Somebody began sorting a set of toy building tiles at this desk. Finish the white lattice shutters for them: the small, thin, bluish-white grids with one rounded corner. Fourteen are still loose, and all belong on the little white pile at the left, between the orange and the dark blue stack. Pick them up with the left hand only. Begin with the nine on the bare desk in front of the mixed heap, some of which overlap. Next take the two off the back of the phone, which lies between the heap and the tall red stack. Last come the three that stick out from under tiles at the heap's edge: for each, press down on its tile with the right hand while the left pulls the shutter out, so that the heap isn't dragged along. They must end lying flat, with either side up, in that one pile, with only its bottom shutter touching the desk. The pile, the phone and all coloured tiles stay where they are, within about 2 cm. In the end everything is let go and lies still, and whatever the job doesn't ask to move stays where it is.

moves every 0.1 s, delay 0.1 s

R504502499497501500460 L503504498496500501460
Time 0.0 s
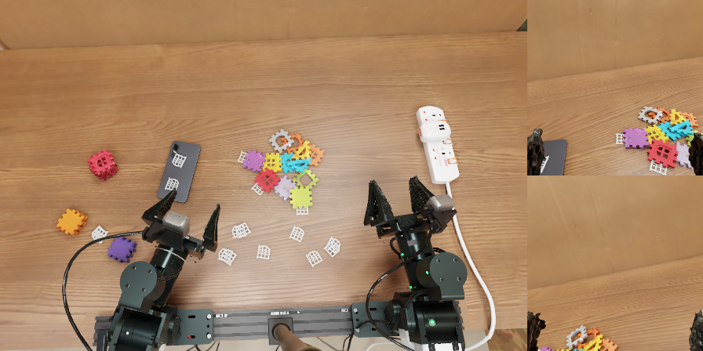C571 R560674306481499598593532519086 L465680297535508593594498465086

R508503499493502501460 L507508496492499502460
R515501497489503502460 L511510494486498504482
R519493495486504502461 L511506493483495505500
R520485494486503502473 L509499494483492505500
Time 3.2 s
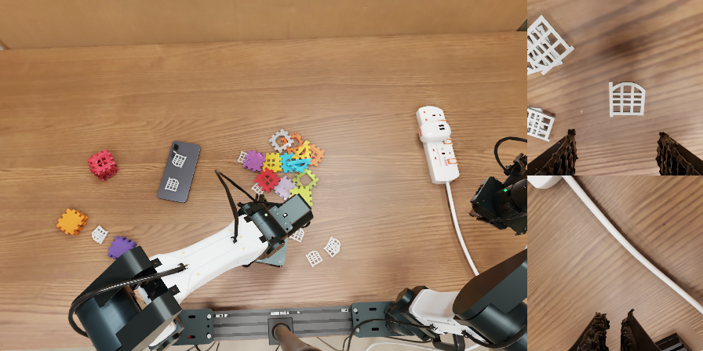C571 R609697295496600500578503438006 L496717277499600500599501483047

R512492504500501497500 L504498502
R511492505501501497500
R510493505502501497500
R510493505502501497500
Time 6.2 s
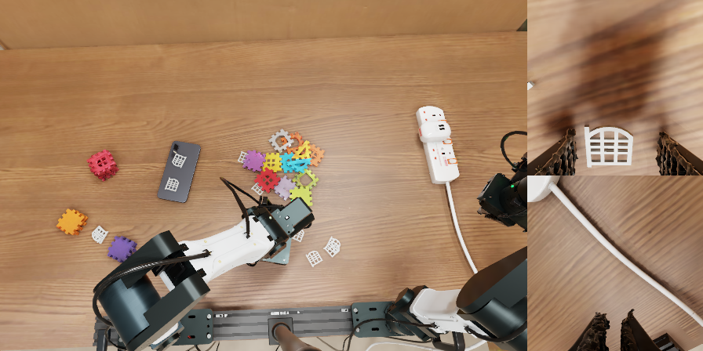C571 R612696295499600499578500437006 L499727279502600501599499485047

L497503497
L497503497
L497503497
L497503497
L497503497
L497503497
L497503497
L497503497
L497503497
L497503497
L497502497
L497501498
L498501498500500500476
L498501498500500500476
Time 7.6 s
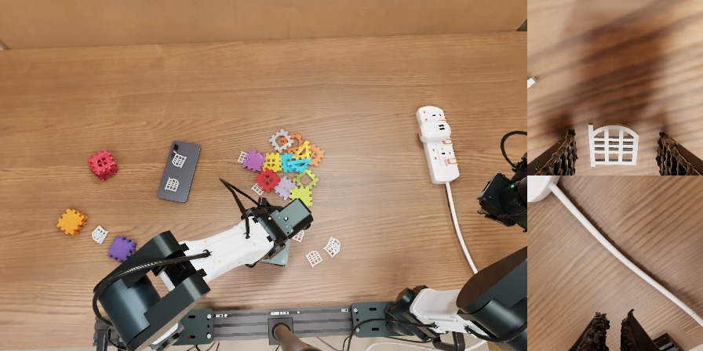C571 R612696295499600499578500437006 L499728278501600501599499485041

L498501498500500500489
L497501498
L497501498
L498501498
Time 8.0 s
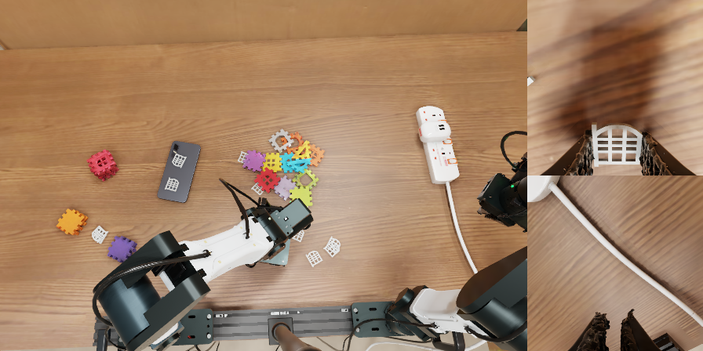C571 R612696295499600499578500437006 L499728278502600501599498485027

L498501498500501501506
L498501498
L498501498
L498501498
L498501498
L498501498
L498501498
L498501498
L498501499
L498501499
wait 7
L501496501501500499500
L503492502502500497500
L505487504503500495500
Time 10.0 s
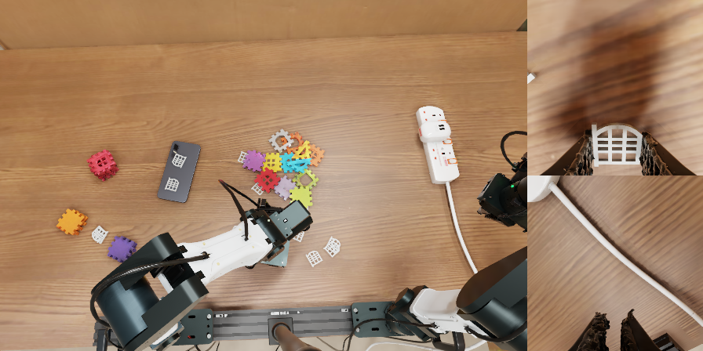C571 R612696295499600499578500437006 L498728278502600502599499485027

L509483507504500494500
L506476514504500494500
L500470519504501494500
L493470528504502494500
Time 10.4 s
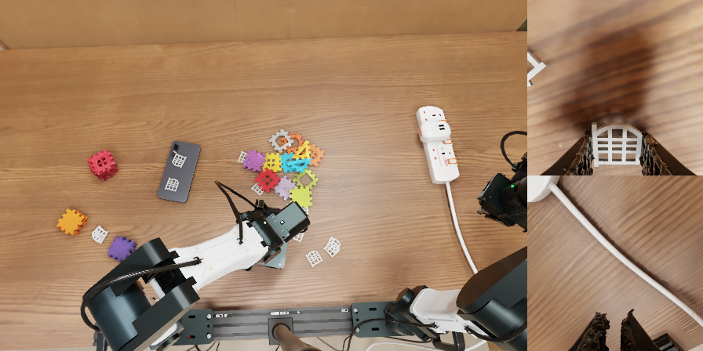C571 R612696295499600499578500437006 L497726277502600502599498485027

L489471538505503494500
L485474541504505494500
L485475544505507494500
L485476545506508494500
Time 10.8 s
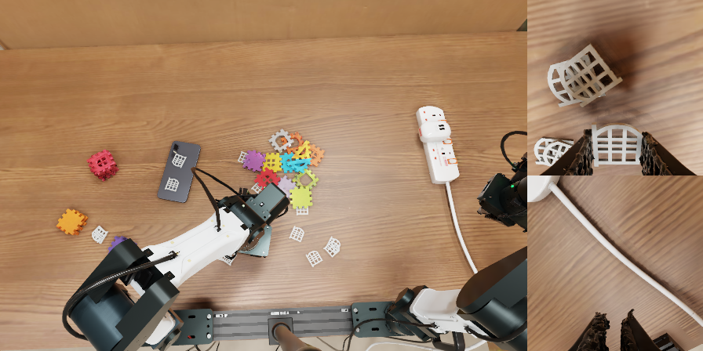C571 R612696295499600499578500437006 L487722283501600500599499486027

L483478544506509494500
L480480543506509494500
L478482542506510495500
L476483540506511496500
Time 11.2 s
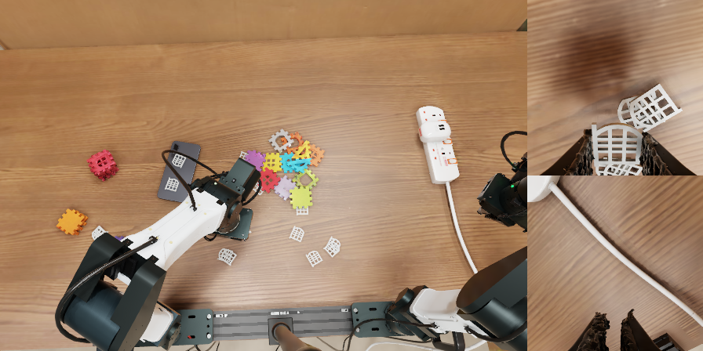C571 R612696295499600499578500437006 L477721291502600499598498482027

L474484539506511496500
L472486537505511497500
L470487536505512498500
L468488533505512498500
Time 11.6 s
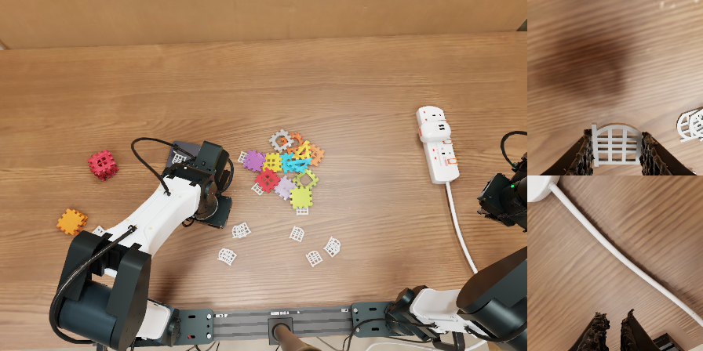C571 R612696295499600499578500437006 L466719298503600499597497476027

L465488532505512498500
L463488529505512499500
L462488527505513499500
L461488524505513499500
